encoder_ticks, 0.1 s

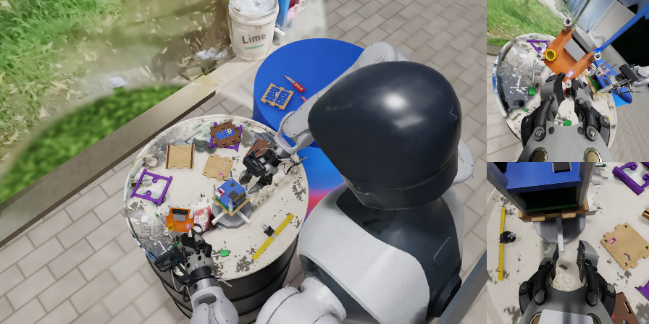R joints 22 -58 -60 -96 -14 -17 -20, 397 -46 40, 10 81 -58, 99 -13 -1, 36. L joints 99 -21 -55 -124 10 4 29, 374 197 122, 87 -47 -13, -33 -77 56, 11. Camera -13 398 1192, 36 -37 -86, -72 -70 0
2295,1387,1360,957,1888,1851,1820,36,3176,1811,1420,642,2160,2090,2374,11

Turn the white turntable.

2252,1324,1394,1124,1819,1704,1766,36,3176,1811,1420,642,2160,2090,2374,0
